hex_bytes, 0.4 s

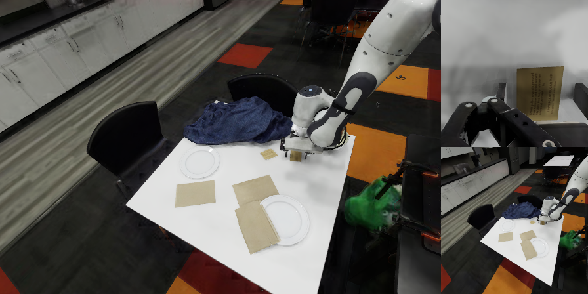R 239 787 604, -1 100 -1, -97 0 26, 77. Camera 791, -9 75 66, 99 12 0

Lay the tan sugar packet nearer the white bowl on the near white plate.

8257F97C67F68298203D0
